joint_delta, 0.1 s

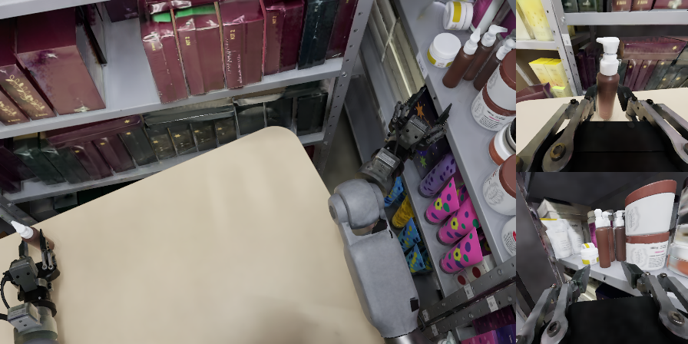R joints -46 70 23 98 22 -18 57, 621 -474 246, 69 -72 0, -72 -69 0, 61. L joints 87 -55 -35 -113 -36 8 -19, 495 412 84, 95 18 -26, 18 -98 -1, 33. Camera 109 -29 1181, 39 -5 -92, -14 -99 0

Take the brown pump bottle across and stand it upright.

R506497501492503503496501 L500500500500501500501531
